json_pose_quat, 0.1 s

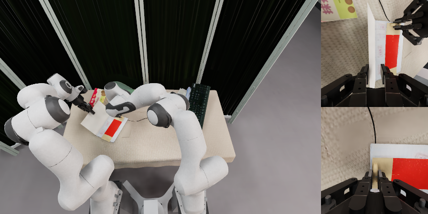R 527 207 32, -1 0 -100, -90 43 1, 9. L 504 387 120, -23 -48 -85, -36 -76 53, 22. Camera -190 -49 1152, 57 -4 -82, -5 -100 1
{"right": {"position": [0.527, 0.207, 0.032], "rotation": [0.003, 0.533, -0.846, -0.003], "gripper": 0.009}, "left": {"position": [0.504, 0.387, 0.120], "rotation": [0.271, 0.937, -0.211, -0.062], "gripper": 0.022}}

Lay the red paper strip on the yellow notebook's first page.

{"right": {"position": [0.528, 0.206, 0.031], "rotation": [0.002, 0.533, -0.846, -0.001], "gripper": 0.000}}
